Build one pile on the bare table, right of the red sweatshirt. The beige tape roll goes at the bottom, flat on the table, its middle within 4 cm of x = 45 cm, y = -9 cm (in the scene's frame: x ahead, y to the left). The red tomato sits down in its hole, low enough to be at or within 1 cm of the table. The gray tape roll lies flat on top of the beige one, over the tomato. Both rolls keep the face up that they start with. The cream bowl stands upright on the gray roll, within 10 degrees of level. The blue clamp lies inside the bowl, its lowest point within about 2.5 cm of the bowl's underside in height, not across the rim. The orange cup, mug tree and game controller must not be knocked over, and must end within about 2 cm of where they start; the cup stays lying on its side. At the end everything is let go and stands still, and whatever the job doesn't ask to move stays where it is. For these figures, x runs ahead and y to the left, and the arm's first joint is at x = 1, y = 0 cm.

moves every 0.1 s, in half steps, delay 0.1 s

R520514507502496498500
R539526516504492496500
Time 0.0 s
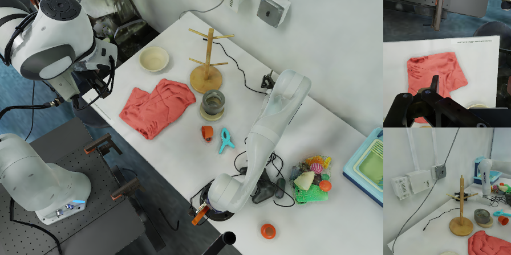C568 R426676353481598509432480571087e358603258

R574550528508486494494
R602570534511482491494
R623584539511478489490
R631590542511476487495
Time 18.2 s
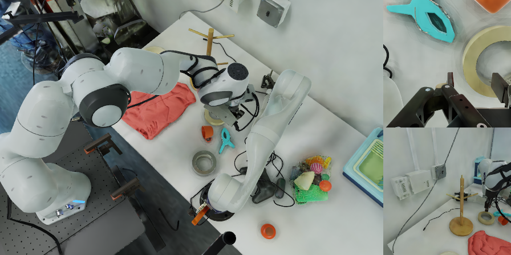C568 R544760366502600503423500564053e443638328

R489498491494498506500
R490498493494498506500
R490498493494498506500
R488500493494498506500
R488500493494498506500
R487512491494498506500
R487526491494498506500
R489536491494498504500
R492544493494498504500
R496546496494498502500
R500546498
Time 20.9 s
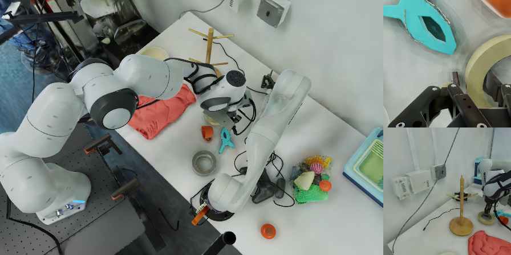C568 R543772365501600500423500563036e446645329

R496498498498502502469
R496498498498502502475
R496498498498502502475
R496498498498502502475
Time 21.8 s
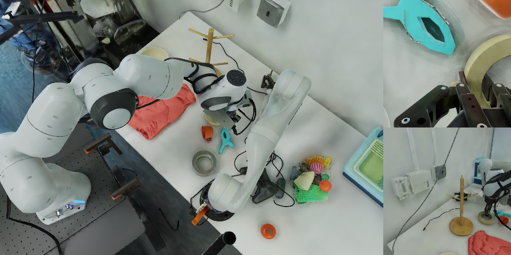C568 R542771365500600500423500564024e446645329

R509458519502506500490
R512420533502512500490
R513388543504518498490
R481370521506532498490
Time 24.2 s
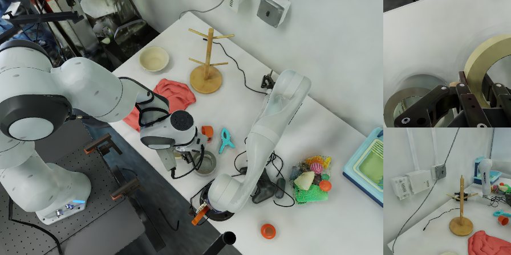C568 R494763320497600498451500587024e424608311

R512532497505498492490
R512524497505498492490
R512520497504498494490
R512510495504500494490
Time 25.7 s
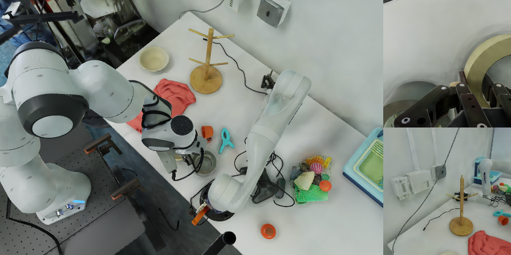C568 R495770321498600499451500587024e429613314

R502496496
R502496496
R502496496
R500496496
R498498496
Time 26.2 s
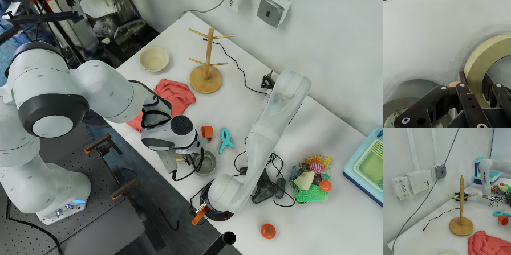C568 R495770321499600499450500587024e429613314

R496498496
R494498496
R494498494
R494498494502500500525
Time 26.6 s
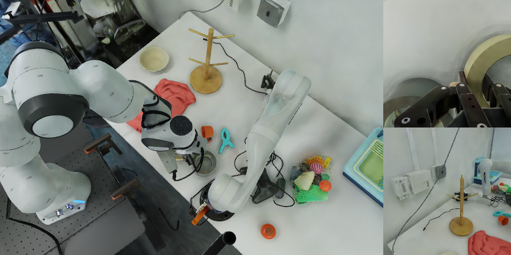C568 R496770321500600499450500587024e429613314

R494498494502500500525
R496498496502500500525
R494496496500500498518
R494496498500500498509
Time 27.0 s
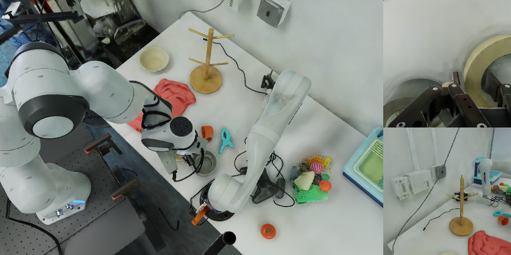C568 R496770320499600500450500587044e429613313

R494496498
R492498498
R492498498
R492498498
R492498498
R492498498
R492498498
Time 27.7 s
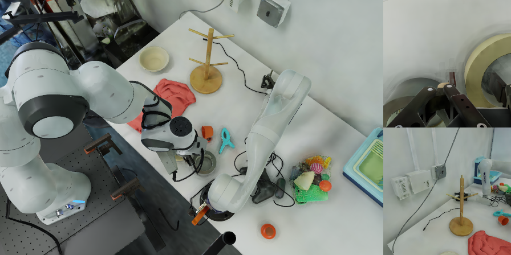C568 R496770320500600500450500587049e429613313

R494472500
R496444502
R496400494
R489366485500500500500
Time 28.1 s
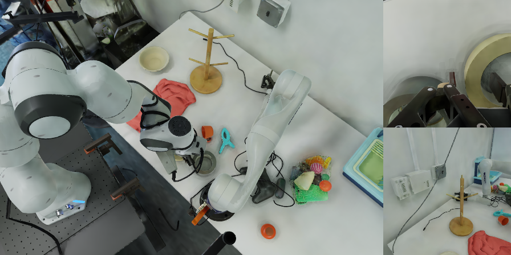C568 R496767320502600500450501586049e427611312

R473354458500500496509
R462354434502500492509
R454374405505500486517
R455394385509500483509
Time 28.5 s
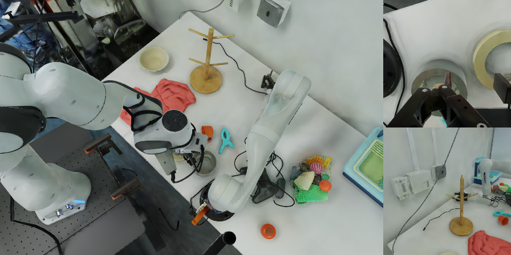C568 R498748313508600498448506585059e414601301

R470412374519502479514
R492424366526504472506
R510436365530504472510
R520444367532504472505
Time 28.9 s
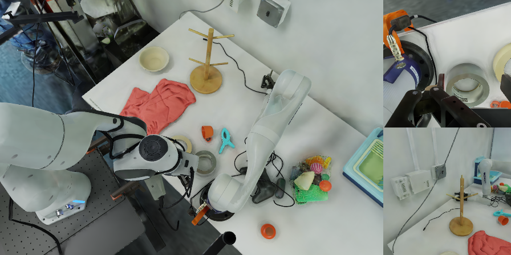C568 R496735291521597507450504587074e399596278

R531456380534502472508
R538466395534502472500
R546482409532500470508
R557490412530498468505
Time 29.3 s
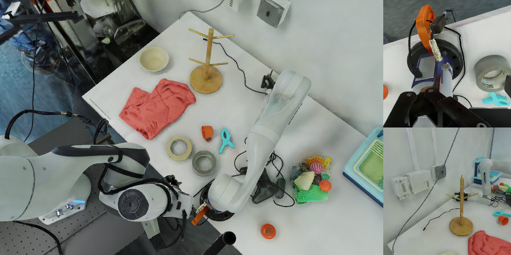C568 R499731273533592519453499588082e392597263

R575504409528496462505
R586516403527494456500
R598538402527494448500
R608556403524494442500
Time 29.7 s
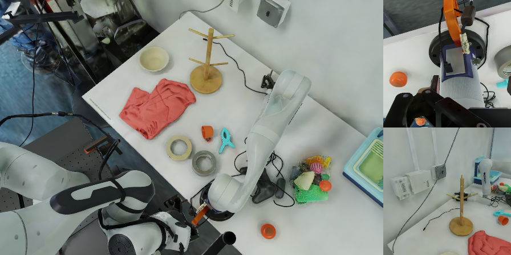C568 R506732258548583528452499588087e390608241

R617572409520494439500
R625584414518494439500
R635590418517494443500
R645592417515496447500
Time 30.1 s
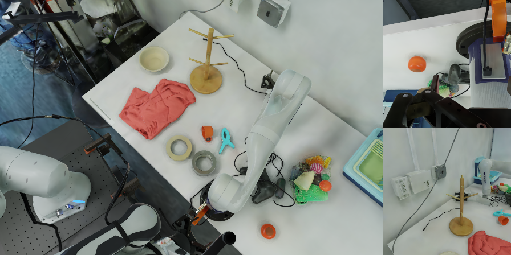C568 R520743244567564537448506585087e389639214

R659590420512496461500
R666588426510494475500
R673578439508488500500
R675568447505484516500
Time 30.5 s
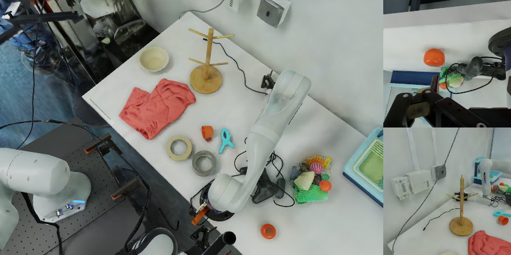C568 R537752238575550542448506585087e393665204

R662556458497482524500
R648542465494482528500
R612532471487484523500
R580526473483486517500
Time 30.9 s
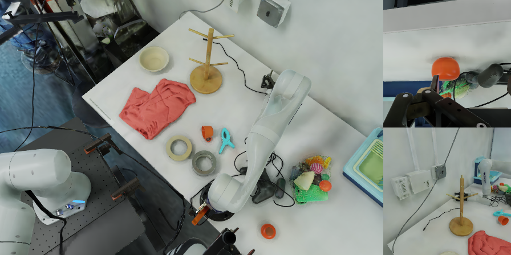C568 R558761239567554551440498580087e414672208

R546516465485492511500
R521506457487496509500
R509500451491498509500
R503496450490498507500
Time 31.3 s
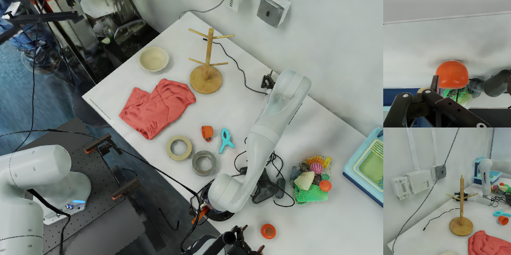C568 R565764242563558552437499577087e424672213

R503494454490498507500
R505494458490498507500
R504492460490498507500
R503492458490498507500
R503492458490498507500
R503492458490498507500
R503492458490498507500
R504492460490498507500
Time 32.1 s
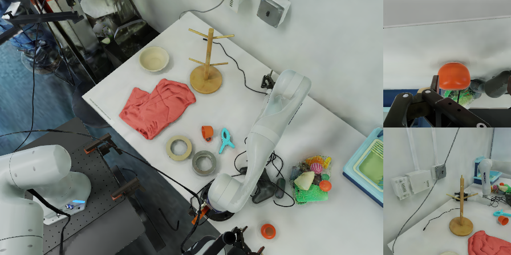C568 R565765240563558552437499577087e424672213

R504494464492498506500
R505496478492498504500
R505500488494498502500
R503504492
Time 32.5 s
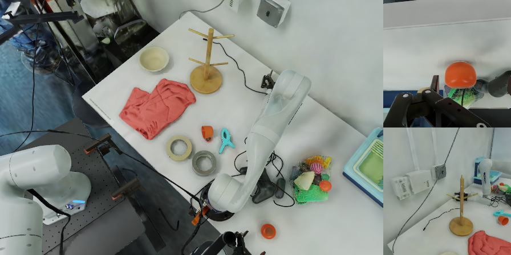C568 R565763236562560551437499577087e424670213

R503504492
R503504492
R503504492
R503504492
R503504490
R503504490
R503502492
R504502494
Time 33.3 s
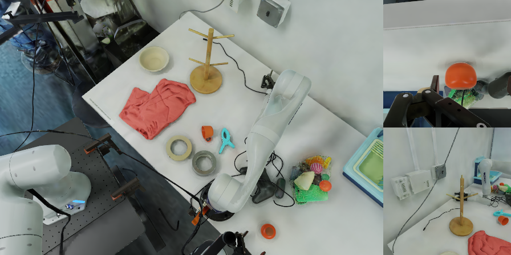C568 R565764236561560551436500577087e424670213

R504502494
R504500496
R502500496
hold
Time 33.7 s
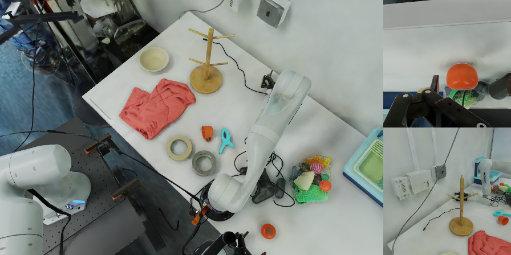C568 R566764236561561551436500577087e425670214

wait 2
R510502503
R521506511
R529508516
R535510520
R539512520
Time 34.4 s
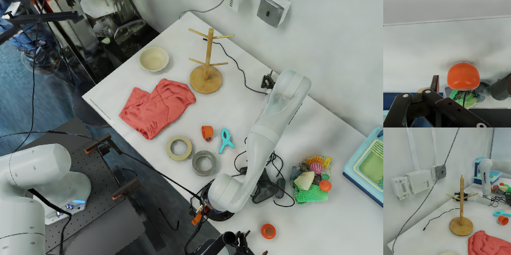C568 R568764237560562551436500577087e427670215

R539514520
R537516520
R537518520
R537520520
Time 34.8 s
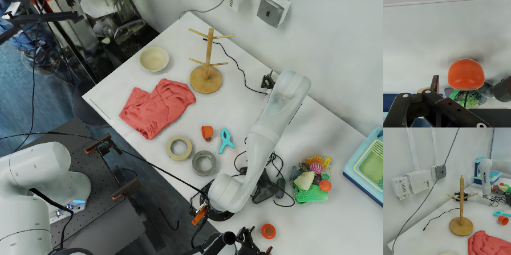C568 R572765241559563550435500576087e432671218

R537520520
R533520518
R531520516
R523516509e519520515
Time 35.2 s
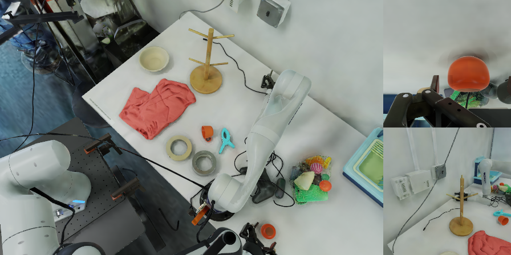C568 R577766244559563550435500576087e436673221

R516514501e513516509
R510510497
R508506496
R506506498
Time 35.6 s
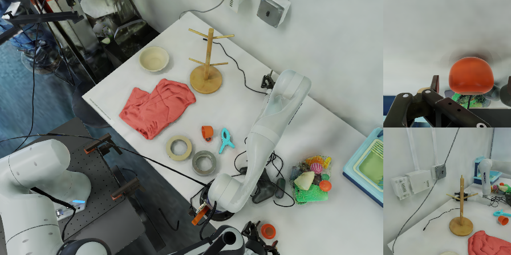C568 R579767245559563550435500576087e438674222

R504506498
R504506500504502498460
R504506500504502498460
R504506502504502498460
